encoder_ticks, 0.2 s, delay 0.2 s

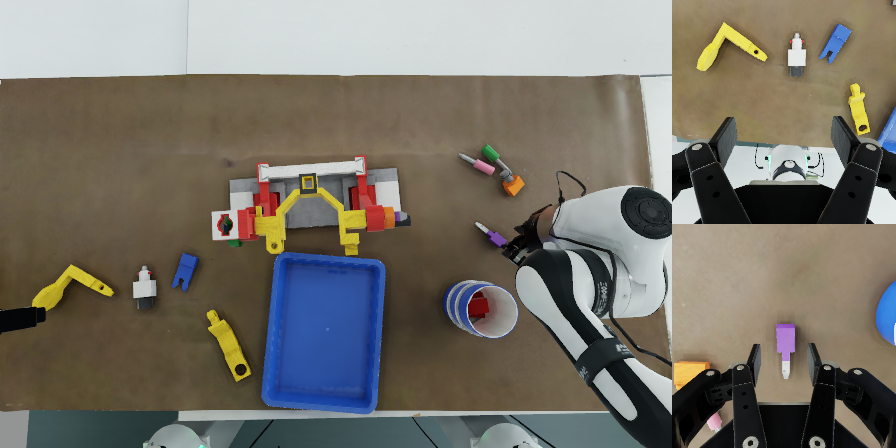R joints 3 2 -1 -130 2 132 133, 517 -381 67, -2 1 -100, -76 65 2, 48. L joints -8 -31 10 -125 4 95 -1, 388 479 308, 0 -2 -100, 10 -99 2, 81. Camera 459 2 858, 12 0 -99, -1 -100 0
2080,2069,2035,567,2075,3545,3557,48,1960,1698,2165,624,2093,3133,2035,81

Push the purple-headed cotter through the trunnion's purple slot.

2073,2061,2046,548,2068,3568,3561,48,1963,1699,2163,622,2108,3137,2045,81
